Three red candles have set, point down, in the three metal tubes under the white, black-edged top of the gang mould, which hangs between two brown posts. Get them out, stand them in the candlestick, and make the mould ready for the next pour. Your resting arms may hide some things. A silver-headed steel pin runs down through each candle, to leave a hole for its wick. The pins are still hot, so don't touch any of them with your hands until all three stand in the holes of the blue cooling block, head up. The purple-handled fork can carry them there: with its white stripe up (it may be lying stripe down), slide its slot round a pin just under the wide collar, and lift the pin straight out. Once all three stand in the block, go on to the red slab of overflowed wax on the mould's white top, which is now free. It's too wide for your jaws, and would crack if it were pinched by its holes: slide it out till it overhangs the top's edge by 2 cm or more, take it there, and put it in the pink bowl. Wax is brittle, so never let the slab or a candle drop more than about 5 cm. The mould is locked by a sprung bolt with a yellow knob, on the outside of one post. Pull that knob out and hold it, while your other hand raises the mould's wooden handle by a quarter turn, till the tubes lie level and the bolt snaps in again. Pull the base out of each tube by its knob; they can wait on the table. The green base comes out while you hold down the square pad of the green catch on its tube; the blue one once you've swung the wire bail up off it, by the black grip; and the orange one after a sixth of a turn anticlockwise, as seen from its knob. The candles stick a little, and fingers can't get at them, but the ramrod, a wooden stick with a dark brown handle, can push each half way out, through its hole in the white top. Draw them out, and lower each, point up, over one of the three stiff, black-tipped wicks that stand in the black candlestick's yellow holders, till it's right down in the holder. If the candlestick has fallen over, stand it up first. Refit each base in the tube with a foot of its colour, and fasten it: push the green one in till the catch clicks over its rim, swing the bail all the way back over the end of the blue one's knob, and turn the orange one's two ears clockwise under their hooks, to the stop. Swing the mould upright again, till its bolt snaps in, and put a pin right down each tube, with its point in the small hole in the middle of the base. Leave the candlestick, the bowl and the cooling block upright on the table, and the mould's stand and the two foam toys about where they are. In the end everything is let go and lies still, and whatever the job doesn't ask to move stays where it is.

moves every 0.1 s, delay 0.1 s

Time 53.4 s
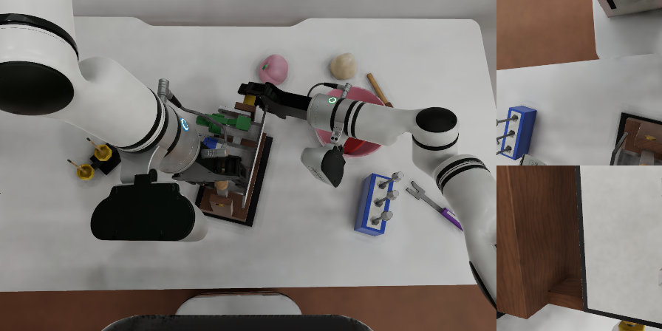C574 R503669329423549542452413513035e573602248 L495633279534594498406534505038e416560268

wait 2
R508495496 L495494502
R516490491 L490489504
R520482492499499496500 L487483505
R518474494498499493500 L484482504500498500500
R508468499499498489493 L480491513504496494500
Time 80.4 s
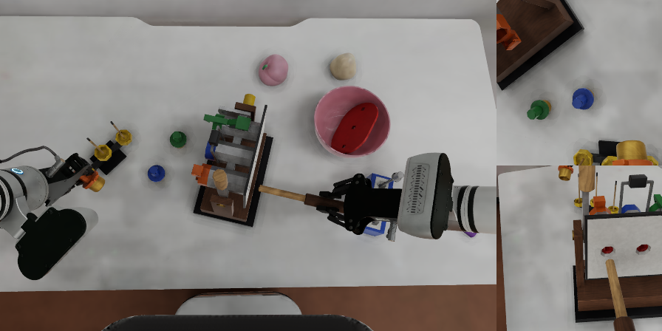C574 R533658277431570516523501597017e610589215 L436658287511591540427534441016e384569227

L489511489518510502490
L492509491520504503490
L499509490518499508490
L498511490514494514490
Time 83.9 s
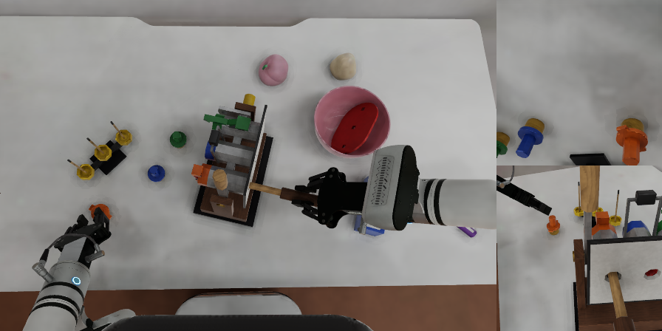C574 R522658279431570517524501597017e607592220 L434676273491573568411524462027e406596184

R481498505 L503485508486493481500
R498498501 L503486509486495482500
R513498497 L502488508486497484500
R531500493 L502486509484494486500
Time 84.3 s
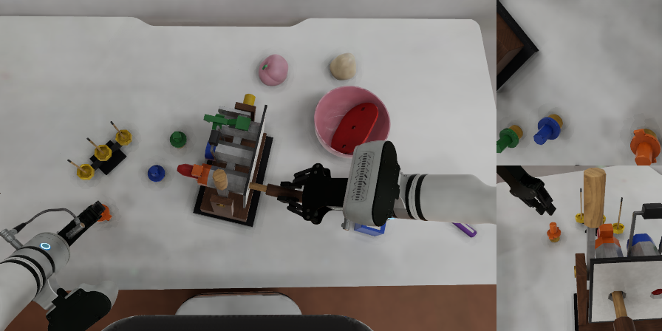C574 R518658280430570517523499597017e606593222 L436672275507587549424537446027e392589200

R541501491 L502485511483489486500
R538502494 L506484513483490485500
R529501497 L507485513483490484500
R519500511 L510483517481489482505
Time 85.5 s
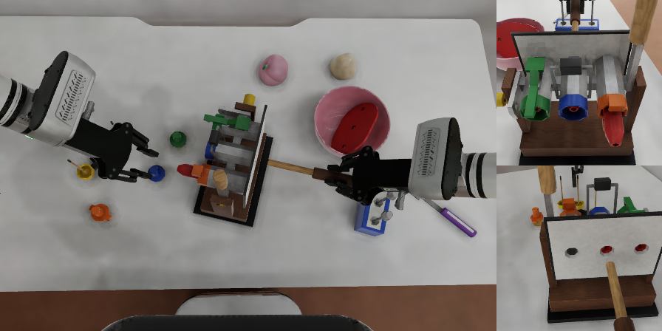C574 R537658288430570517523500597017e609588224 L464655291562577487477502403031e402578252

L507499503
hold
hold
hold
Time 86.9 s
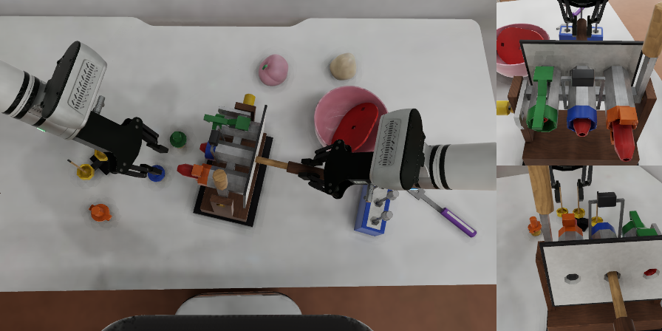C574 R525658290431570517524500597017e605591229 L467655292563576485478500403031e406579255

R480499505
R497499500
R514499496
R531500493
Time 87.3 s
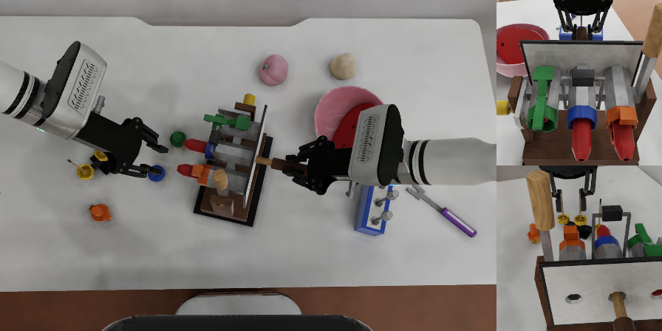C574 R520658292430570517523500597017e603592232 L467655292563576485478500403031e406579255

R541501491
R538501493
R531501497
R520501511
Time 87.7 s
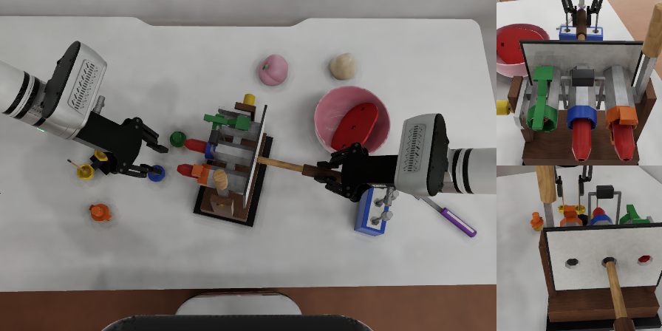C574 R534657289430569517522499597017e608589226 L467655292563576485478500403031e406579255

R514502524
R507499527
R503499523
R501500512
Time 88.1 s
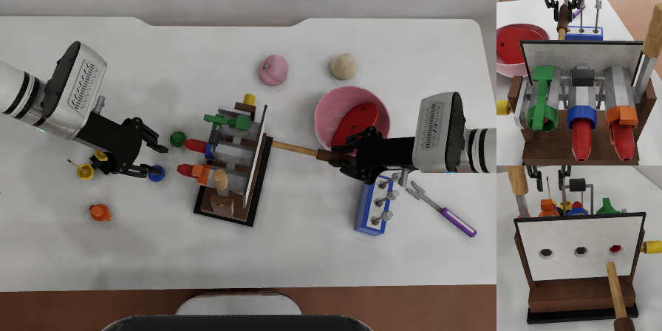C574 R539658297430570517523500597017e607588231 L467655292563576485478500403031e406579255

R500499504
hold
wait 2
R495500501
R490500502
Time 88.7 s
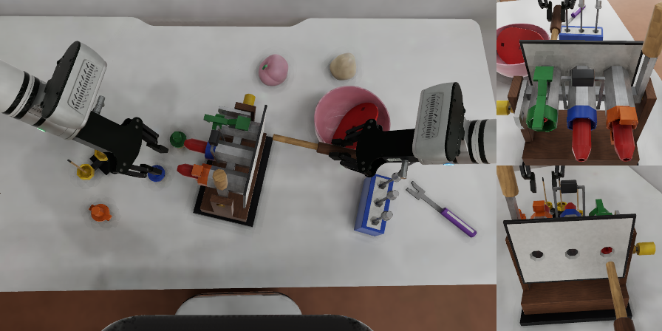C574 R539658299430570517523500597017e605588234 L467655292563576485478500403031e406579255

R485501503
R483501503
R481500504
R480500504
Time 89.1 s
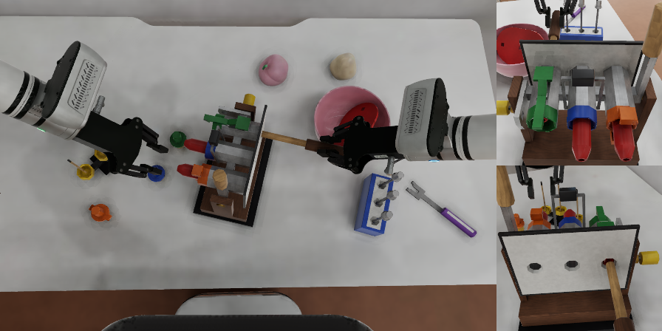C574 R534658300430570517524500597017e604589235 L467655292563576485478500403031e406579255

R479501505
R477501505
R478500505
R480500505
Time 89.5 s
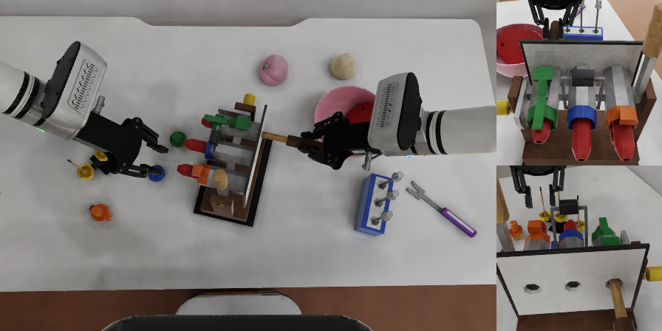C574 R526658302430570517524500597017e601590239 L467655292563576485478500403031e406579255

R498500500
R515500496
R534500492
R543500490
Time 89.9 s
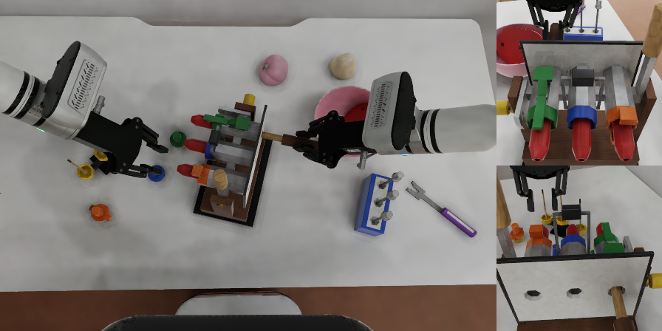C574 R526657302430569517522499597017e601590239 L467655292563576485478500403031e406579255

R538501491
R529502494
R515501497
R507501499
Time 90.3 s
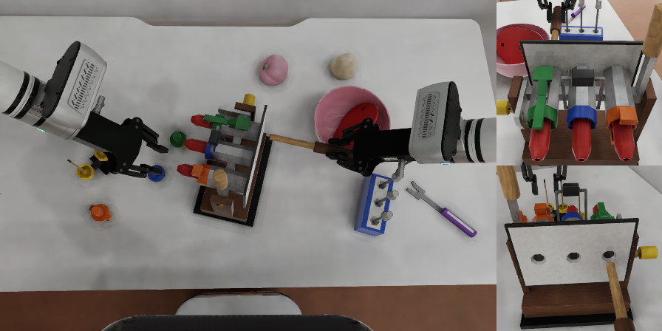C574 R539657299430570517523500597017e605588234 L467655292563576485478500403031e406579255

hold
hold
hold
hold
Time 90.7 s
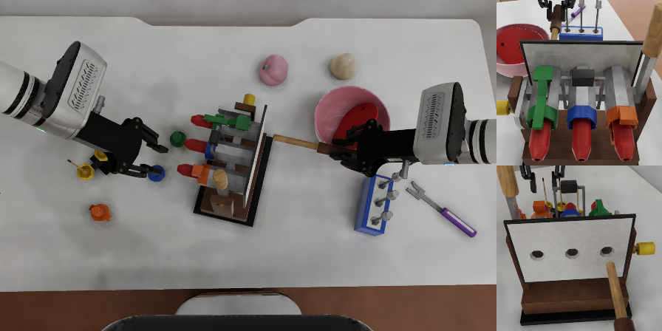C574 R540658299430570517523500597017e606588233 L467655292563576485478500403031e406579255

hold
R499503491 L508504497
R498505482 L516508495500500499500
R496513464 L525511493
R495519452 L529514492499501499500
R494526444 L526511492
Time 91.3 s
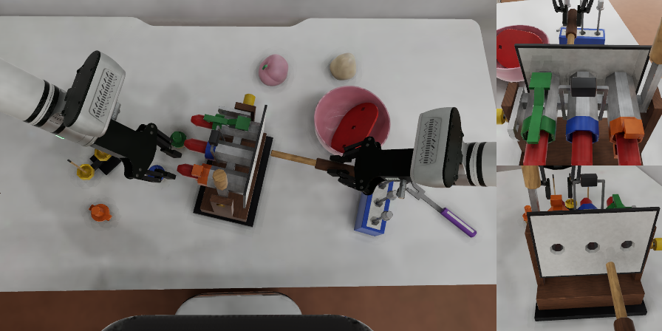C574 R539661289430570517523499597017e607590225 L474658291564575485478500402031e407582254

R492529444 L521509494
R492535446 L511505497500500500469
R492539448499501502490 L504502498500500500469
R493538457 L500500500500500500480
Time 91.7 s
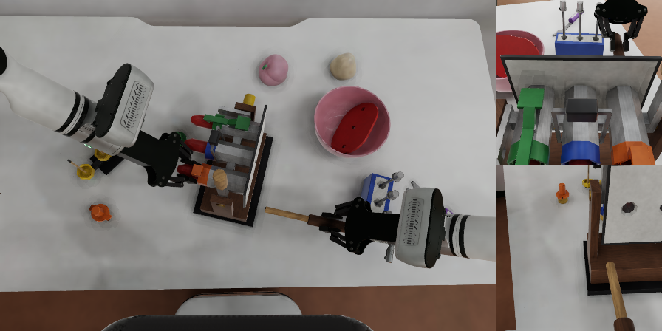C574 R536673267430570517522498598017e606594207 L481661289565575485477500403020e410585254

R494536463 L500500500500500500482
R495530478 L499500500500500500482
R496526488 L499500500500500500482
R497519498 L493500502
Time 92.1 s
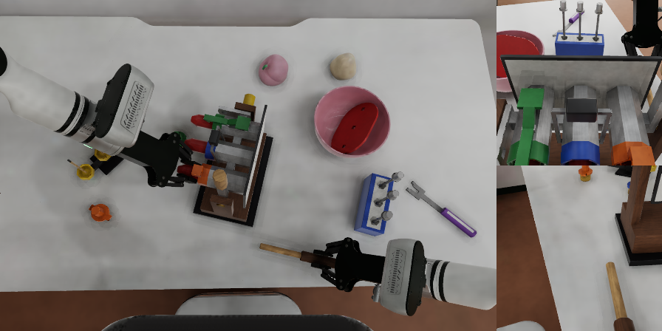C574 R535687255430569517523500597017e600599198 L481661289565575485477500403019e410585254

R497516500 L486501503
R497508501500500501520 L474501506
R498502501500500500520 L466501508
R498500501500500500516 L463494509507503500490
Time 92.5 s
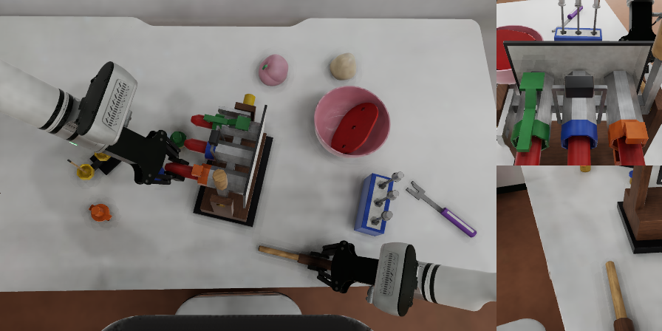C574 R535692254430569517523500597026e597601199 L473661290565575484476500403020e409584254

L464487510515507499490
L458480510525514502490
L453476510532518506490
L454474511537522510490
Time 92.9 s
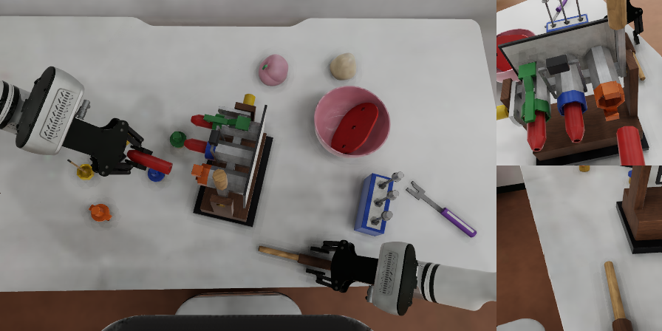C574 R535692255430569517524500597035e597601199 L459655294562578495461526412020e400580248

L454477511538524512490
L460481510538525513490
L464486510537524515490
L472491508536524516490e483494456
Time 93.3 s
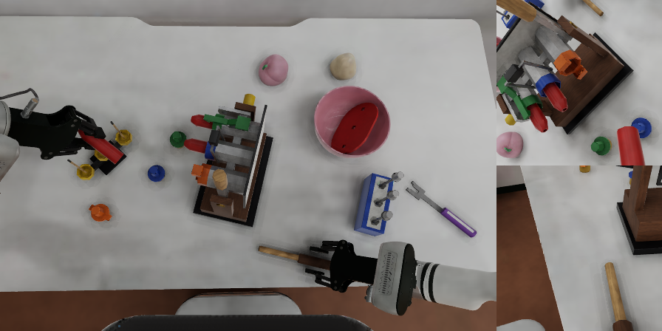C574 R534692255430569517523500597035e597602199 L442646300551583521428555457020e387575232

L476495509536523517490e488499455
L482501508535523519490
L487505507535523519490
L497510507533522519490
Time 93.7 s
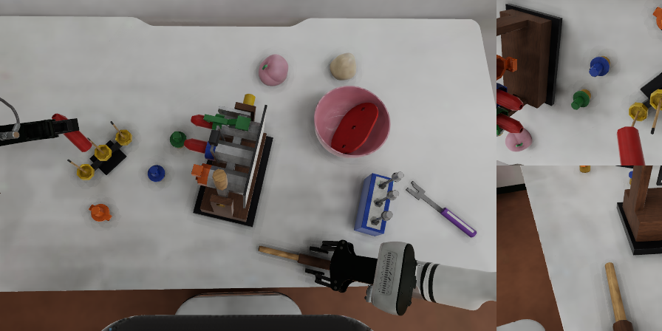C574 R534692255430569517523500597035e597602199 L433645304542578547409539515020e384576215

L500515506530518519490
L506513504522513514490
L505510502514508509490
L504504502507504504490
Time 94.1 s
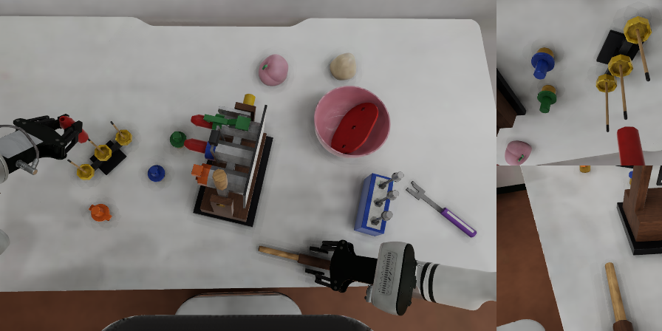C574 R534692255430569517523500597035e597602199 L433650307538566565412504547020e388584203

hold
hold
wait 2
R507493498 L500504500
R514486497 L500508500499500500490
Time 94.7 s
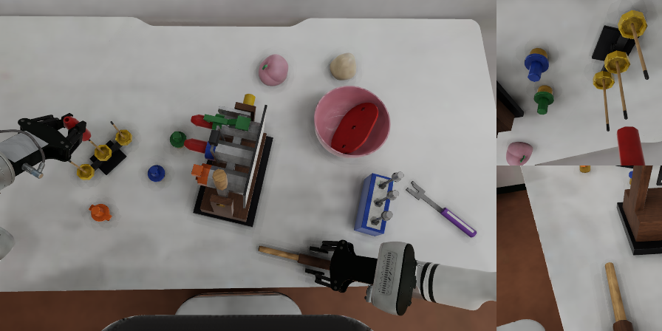C574 R534692254429569517523500597035e597601199 L434651307538564567413500549020e389586201

R517476502502499499500 L500511499
R514470507504497498500 L501512500
R506467518509493497500 L501517500
R500468526513490496500 L501521501
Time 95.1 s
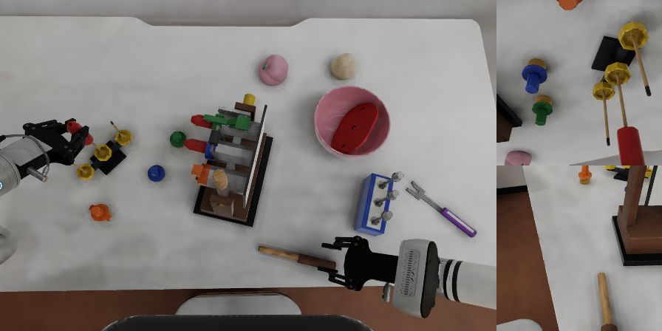C574 R539682256430569517520495598035e602597198 L433656307537565566413500549020e390587202

R494472544523483493500 L501526501
R492477558531477490500 L501529501
R490481566534474488500 L501528501
R488485568535473487500 L501526501
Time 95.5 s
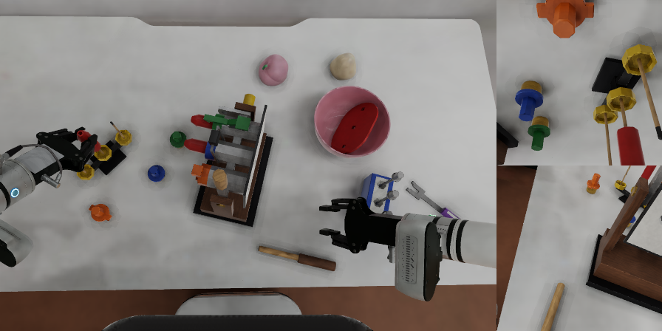C574 R536672275432570523491461592035e605595208 L433666307537565566413499550020e393592203

R483487567533474487500 L501521501e507509506
R479487566531475487500 L502518500e507508505
R471486563528477488500 L501509501499499500514
R465486560524480489500 L501502501499499499513
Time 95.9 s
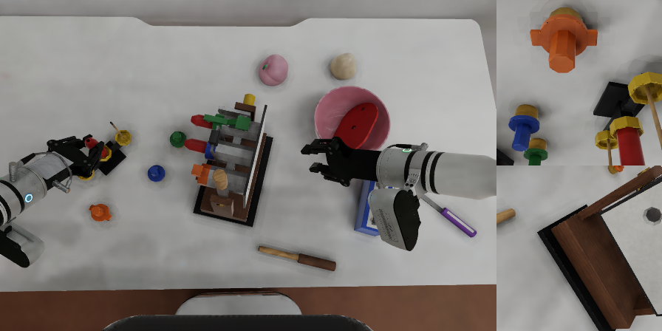C574 R530667301435570531451431554035e600597227 L433675307537565566413500549020e396595205

R460487552520484490500 L500498501501501500510
R459487547517486492500
R467490532511490495500 L498492495
R477493522507495497500 L496484491
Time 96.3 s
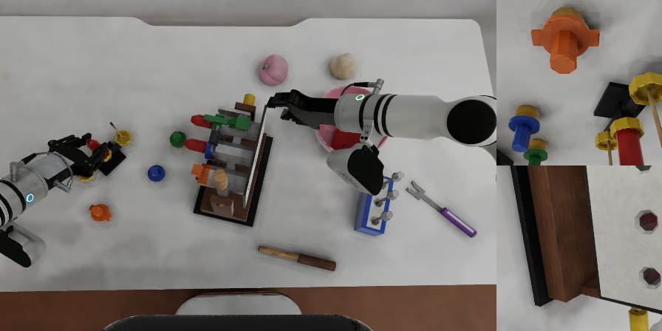C574 R516663320437570535434429524035e591596244 L433675307537565566413500549030e396595205

R489498510503497498500 L494472488498499497500
R496499503 L494464487495497493500
L501453491487492484500
L509445493480487476500
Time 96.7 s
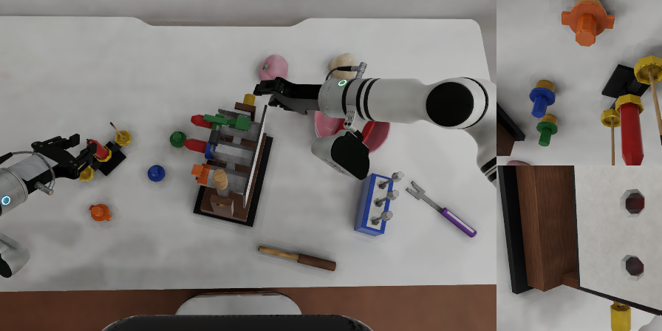C574 R511661325437569536431430516035e587595249 L433662302541566564411514543030e390586202

L520448494477487474500
L528458491475487473500
L539474487474487474500
L546485485474487475500
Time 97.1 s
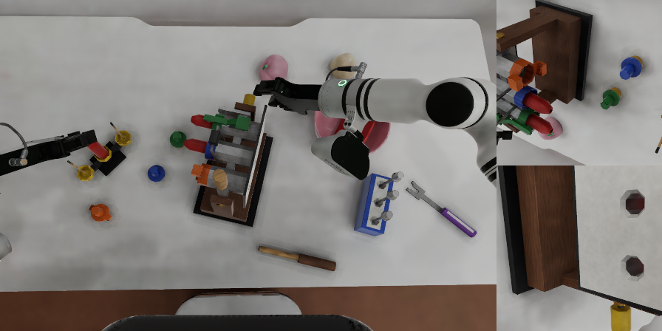C574 R511661325437569536431430516035e587595249 L442644299555567551420559508030e383575208

L549499486472487477500e504509523
L548507491470487479500e508515529
L542516501467487479500
L535519508465486479500
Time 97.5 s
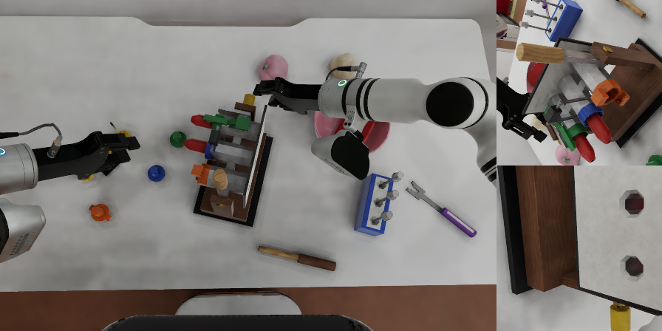C574 R511661325437569536431429516035e587595249 L458644294566566537443575467030e383576216

L526521517467486481500
L522522518469488483500
L515517516476491487500
L511511512484495491500
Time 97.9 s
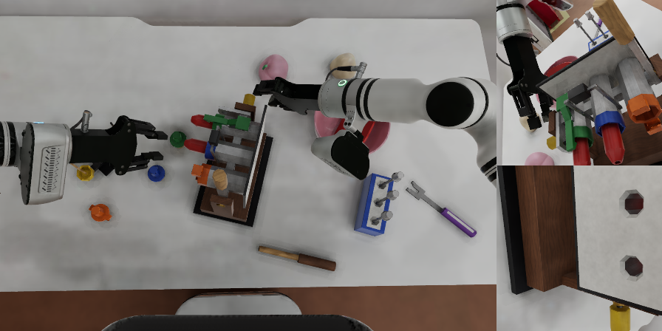C574 R511661325437569536431429516035e587595249 L468655299577560520476557421030e394585234

L507505506493498495500
L505500503
L503497500
L502497501
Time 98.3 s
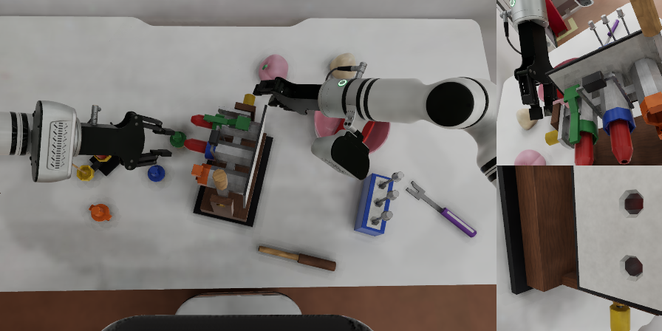C574 R511661325437569536431429516035e587595249 L470657301580558516481549415030e399588241

L502497501
L501498501
hold
hold
hold
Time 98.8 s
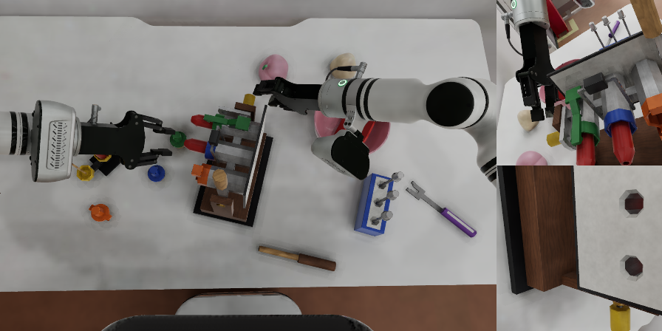C574 R511661325437569536431429516035e586595249 L470657302580557516482550415030e400588241

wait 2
R495505501 L508502500
R491510501 L516503499
R483515501 L525506497
R480519501 L528508497
R482516501 L525507497
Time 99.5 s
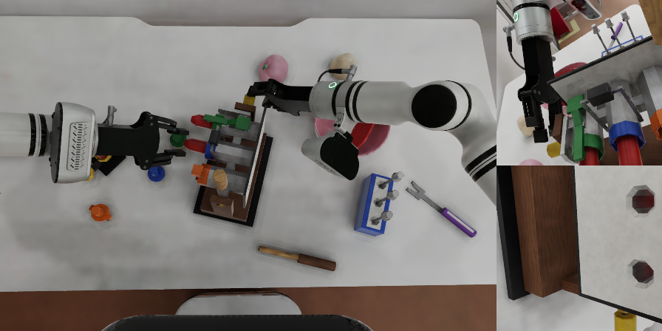C574 R507665326438569536431429517035e583596250 L477658301581557517482550415030e401589241

R486512500 L519505498
R492506500500500500464 L510503499500501501470
R495502499500500500464 L504501500500501501470
R498501500500500500477 L501500501500500500480
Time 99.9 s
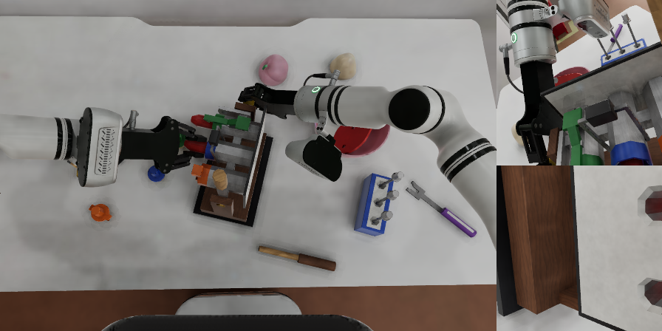C574 R503669326438569536431429517021e578597251 L484660301580557516481550415021e403591242

R498501499500500500481 L500500500500500500480
R498501499500500500481 L500501500500500500480
R498501499500500500481
R499501499 L493501502
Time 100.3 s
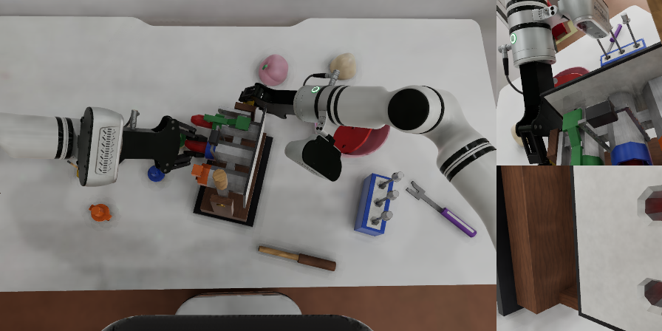C574 R503669327438569536431430517020e578597251 L484660301581557516481550415021e403591242

R499501499 L487500503
R499501499 L477501506
L470501508
L468498507503500503490
